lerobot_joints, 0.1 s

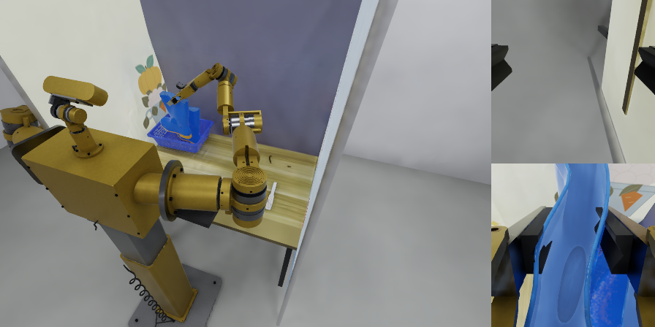R joints -9 98 88 -27 44 76 -65, 563 165 356, 13 80 -59, 99 -6 14, 34. L joints 21 45 -57 -112 -91 135 -75, 344 487 164, -2 0 -100, 0 -100 0, 91. Camera -390 -581 995, 68 24 -69, 33 -94 0
{"right_j1.pos": -9.1, "right_j2.pos": 98.4, "right_j3.pos": 87.8, "right_j4.pos": -26.9, "right_j5.pos": 43.6, "right_j6.pos": 76.4, "right_j7.pos": -64.9, "right_grip.pos": 37, "left_j1.pos": 21.0, "left_j2.pos": 44.5, "left_j3.pos": -56.8, "left_j4.pos": -111.5, "left_j5.pos": -91.3, "left_j6.pos": 134.9, "left_j7.pos": -74.7, "left_grip.pos": 100}

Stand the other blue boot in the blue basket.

{"right_j1.pos": -11.4, "right_j2.pos": 98.1, "right_j3.pos": 86.4, "right_j4.pos": -29.0, "right_j5.pos": 44.6, "right_j6.pos": 75.9, "right_j7.pos": -64.5, "right_grip.pos": 0, "left_j1.pos": 21.0, "left_j2.pos": 44.5, "left_j3.pos": -56.8, "left_j4.pos": -111.5, "left_j5.pos": -91.3, "left_j6.pos": 134.9, "left_j7.pos": -74.7, "left_grip.pos": 100}
